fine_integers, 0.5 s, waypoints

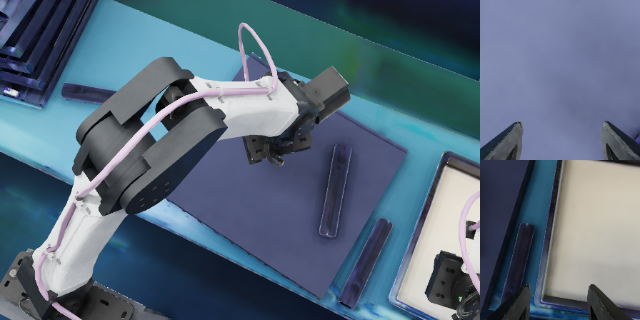R 290 -274 203, 51 8 -86, 14 -99 -1, 41. L 383 63 127, 17 14 -98, 65 -76 0, 56. Camera 65 -25 959, 30 14 -94, 43 -90 0
28983,-27431,20277,-29753,-2028,-8194,4111,38308,6305,12670,-28578,-10618,-3165,5582

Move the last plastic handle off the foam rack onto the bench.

28982,-27420,20276,-29749,-2028,-8168,4118,38269,-8110,14240,-30755,-3581,-3127,5570
